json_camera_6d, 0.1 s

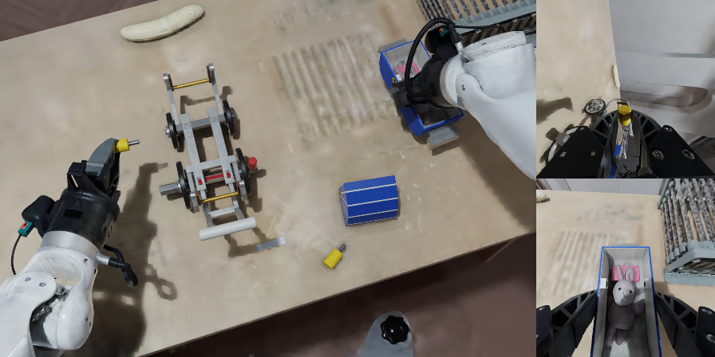R 241 -145 1059, -20 -11 97, 92 -35 15, 70. L -214 -37 938, 19 -80 57, -4 -58 -81, 17. Camera 1003, 0 -36 -93
{"right": {"position": [0.241, -0.145, 1.059], "rotation": [-0.326, -0.930, -0.171, 0.925, -0.352, 0.146], "gripper": 0.070}, "left": {"position": [-0.214, -0.037, 0.938], "rotation": [-0.980, -0.131, 0.148, -0.044, -0.584, -0.810], "gripper": 0.017}}

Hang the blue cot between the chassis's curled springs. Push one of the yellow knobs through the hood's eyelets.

{"right": {"position": [0.230, -0.143, 1.053], "rotation": [-0.318, -0.932, -0.172, 0.929, -0.343, 0.140], "gripper": 0.055}, "left": {"position": [-0.214, -0.037, 0.938], "rotation": [-0.980, -0.130, 0.148, -0.045, -0.584, -0.811], "gripper": 0.002}}
